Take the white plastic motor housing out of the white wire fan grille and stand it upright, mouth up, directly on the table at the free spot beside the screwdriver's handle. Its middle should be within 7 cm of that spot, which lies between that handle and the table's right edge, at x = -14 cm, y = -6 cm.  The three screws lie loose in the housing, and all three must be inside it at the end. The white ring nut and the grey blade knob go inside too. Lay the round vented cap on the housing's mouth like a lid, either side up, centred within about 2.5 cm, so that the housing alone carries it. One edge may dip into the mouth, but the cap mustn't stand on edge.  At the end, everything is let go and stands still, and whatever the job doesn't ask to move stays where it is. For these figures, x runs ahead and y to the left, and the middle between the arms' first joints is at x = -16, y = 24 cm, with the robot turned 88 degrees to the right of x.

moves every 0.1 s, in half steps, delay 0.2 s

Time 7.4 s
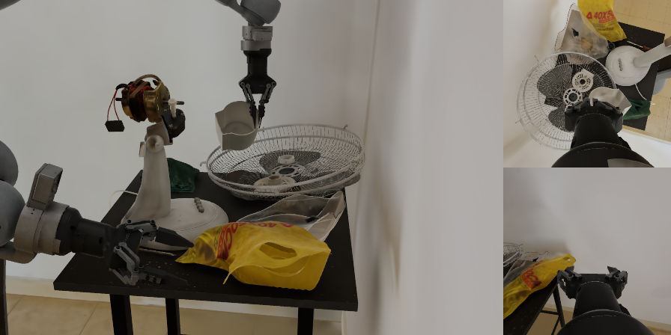C522 R481610426596528498499498400102e319601433 L500611587501598481401498487009e427485600

L439490482480502498492
L424492487478500497492
L448498488485500501492e451504550
L449496485485502501492e451510550
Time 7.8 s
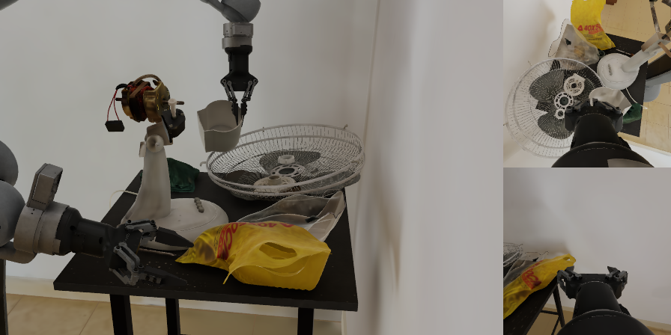C522 R481610426596528498499498400102e319601433 L489609584502595470401498488009e417482611

L441490482480502496492
L426490480476500497492
L449498485485500501492
L452494482487500498492
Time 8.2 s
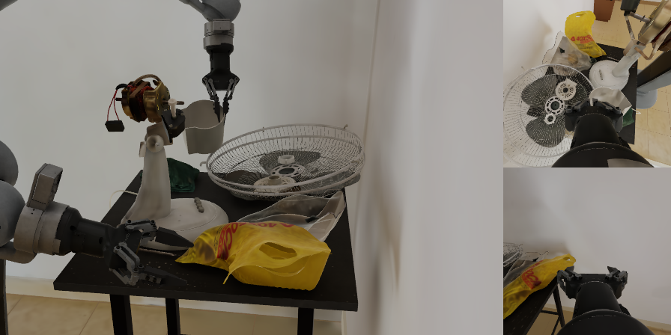C522 R481610426596528498499498400102e319601433 L478607582503591458401498488009e405484622

L441490480482500496492
L423496477478500497492
L450498483485500499492e444528534
L455496479487498498492e446522528
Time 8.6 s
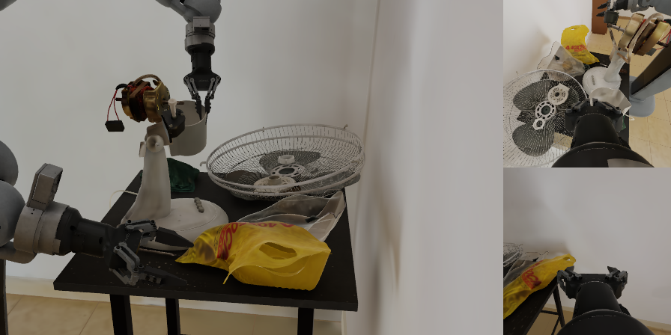C522 R481610426596528498499498400102e319601433 L467606579505585448401499488009e392487630

L442494477482496497492
L425498470478498497492
L451500480487498498492
L452500482489496499492
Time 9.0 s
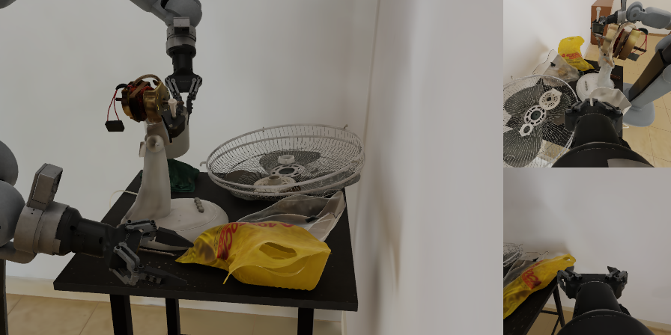C522 R481610426596528498499498400102e319601433 L456605574508578438401500487009e382488634

L443498475484494497492
L425504470483494499492
L451504478489496499492
L454504475491492499492
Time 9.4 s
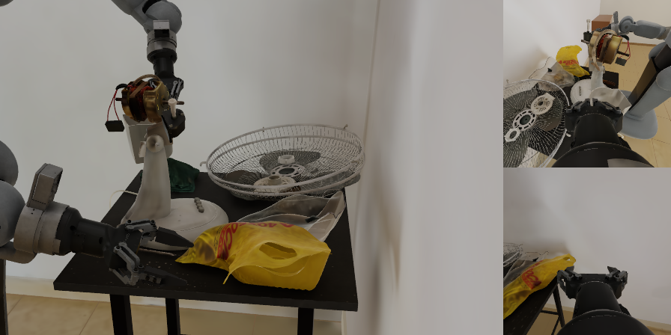C522 R481610426596528498499498400102e319601433 L446604570512572431401501483009e377483633

L447504467489488497492
L425508460483488499492
L451504472489494499492
L456510470494490500492
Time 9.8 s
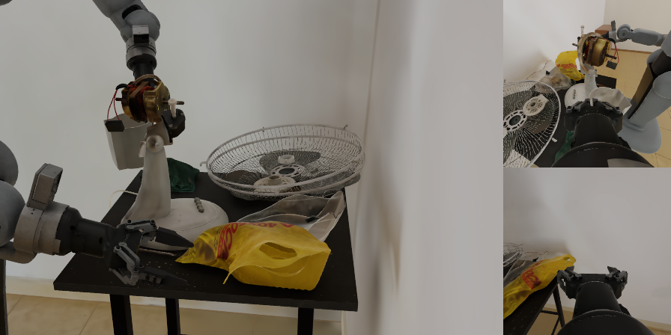C522 R481610426596528498499498400102e319601433 L437605564519565427403502476009e375479631

L458512461493482498492e480500504
L434518448488480502492e480508509
L458508463492488501492
L465512459496484501492
